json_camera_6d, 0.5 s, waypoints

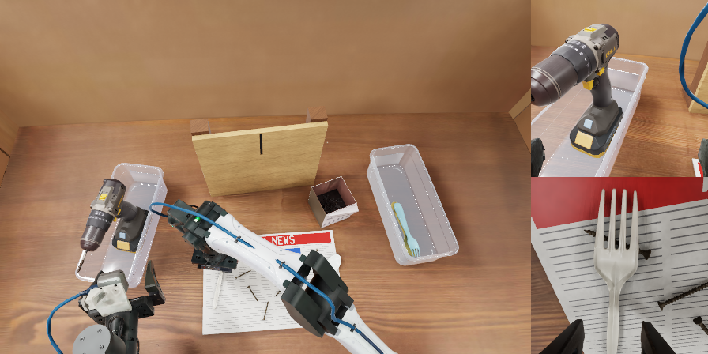R -112 219 881, -1 56 83, 99 11 -7, 34. L -282 193 722, -19 -72 67, 98 -20 7, 95. Camera 933, -1 -47 -88
{"right": {"position": [-0.112, 0.219, 0.881], "rotation": [0.133, -0.819, 0.559, 0.991, 0.114, -0.070], "gripper": 0.034}, "left": {"position": [-0.282, 0.193, 0.722], "rotation": [-0.079, -0.665, -0.743, 0.978, -0.197, 0.072], "gripper": 0.095}}

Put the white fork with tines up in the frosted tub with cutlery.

{"right": {"position": [-0.100, 0.251, 0.890], "rotation": [0.190, -0.862, 0.470, 0.981, 0.150, -0.121], "gripper": 0.035}, "left": {"position": [-0.281, 0.193, 0.722], "rotation": [-0.078, -0.666, -0.742, 0.978, -0.196, 0.073], "gripper": 0.095}}
